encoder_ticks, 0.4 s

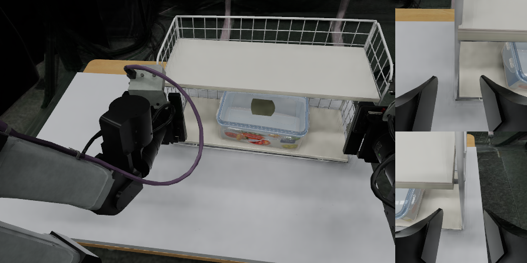R joints -4 62 12 36 -3 -1, 327 -241 122, 97 -1 -25, -1 -100 0, 56. L joints -22 78 13 54 -20 -6, 344 150 114, 98 -3 -18, -2 -100 4, 56. Camera -78 -2 563, 64 14 -76, 14 -99 -6
2008,2754,2185,2454,2016,2039,56,1800,2937,2199,2662,1826,1978,56

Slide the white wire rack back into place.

2033,2580,2241,2144,2067,2055,87,1793,2743,2215,2336,1837,1973,87
